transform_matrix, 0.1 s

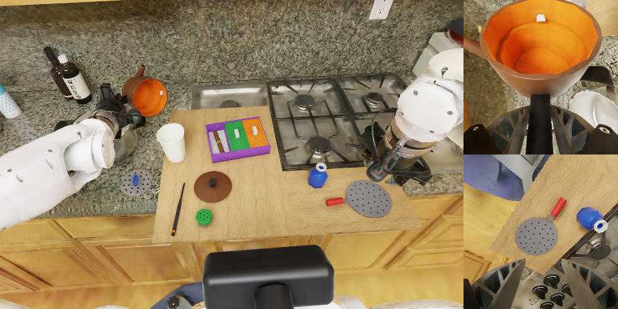R 344 -309 210, 23 -14 -96, 78 62 10, 43. L 629 338 223, 94 7 -33, -34 2 -94, 21. Camera -21 27 722, 65 -1 -76, -4 -100 -3
right matrix: -0.585 0.778 0.227 0.344 0.772 0.620 -0.137 -0.309 -0.247 0.095 -0.964 0.210; gripper: 0.043
left matrix: 0.058 -0.337 0.940 0.629 -0.997 0.024 0.070 0.338 -0.047 -0.941 -0.335 0.223; gripper: 0.021

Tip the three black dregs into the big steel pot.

right matrix: -0.586 0.778 0.227 0.344 0.772 0.621 -0.137 -0.309 -0.247 0.095 -0.964 0.210
left matrix: 0.046 -0.401 0.915 0.620 -0.999 -0.039 0.033 0.304 0.022 -0.915 -0.402 0.229; gripper: 0.000
